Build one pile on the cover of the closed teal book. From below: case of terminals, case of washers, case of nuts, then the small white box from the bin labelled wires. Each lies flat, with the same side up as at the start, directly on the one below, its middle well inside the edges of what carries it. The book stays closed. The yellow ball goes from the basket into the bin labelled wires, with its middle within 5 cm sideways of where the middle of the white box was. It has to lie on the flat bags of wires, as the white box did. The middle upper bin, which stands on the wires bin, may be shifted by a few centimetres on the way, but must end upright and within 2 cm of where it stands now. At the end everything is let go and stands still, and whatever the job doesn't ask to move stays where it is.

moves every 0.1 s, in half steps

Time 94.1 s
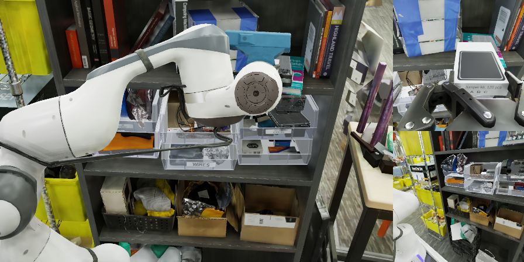C534 R546597464517536592598497482077e424607371

R585444554504500506490
R577468571
R571482574
R563490573
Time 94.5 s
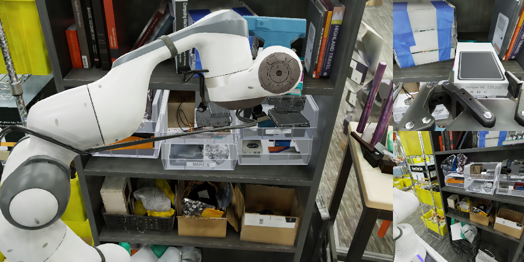C534 R553594475515537592599499484077e436604372

R551490551504506502490
R547488541504506502490
R544488533504506502490
R543490530502506501490
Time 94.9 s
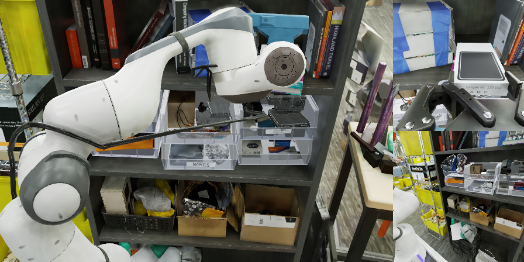C534 R556595482514537592599499485077e442603374

R540492528502506501490
R538492523504506502490
R537490520504506502490
R536490517504508502490
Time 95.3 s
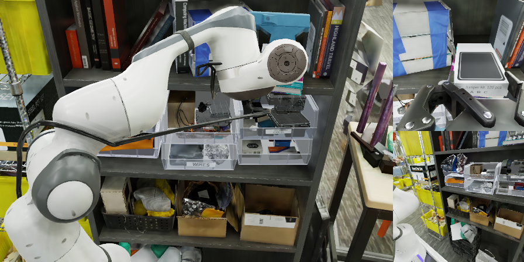C534 R558595486514537592599499485077e445603374

R534490517504508502490
R532492516504508502490
R531492510504506502490
R530492506504506502490
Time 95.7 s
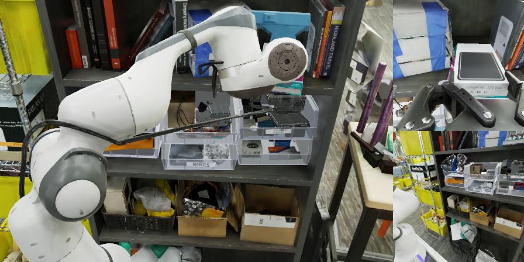C534 R559596488514537592599499485077e447602375

R529490501504506502490
R527490500504506502490
R525490499502508501490
R525490499502508501490
